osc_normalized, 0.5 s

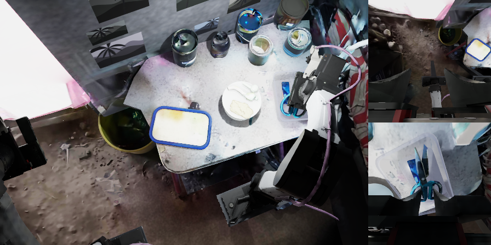R 209 -445 39, 31 -21 -93, -59 -81 -2, 31. L 273 276 311, 49 0 -87, -1 -100 -1, 87. Camera 48 -14 1051, 22 -9 -97, -37 -93 0

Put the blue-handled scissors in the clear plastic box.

[0.008, 0.001, -0.075, 0.058, 0.079, -0.003, 1.00, 0.000, 0.000, 0.000, 0.000, 0.000, 0.000, -1.00]
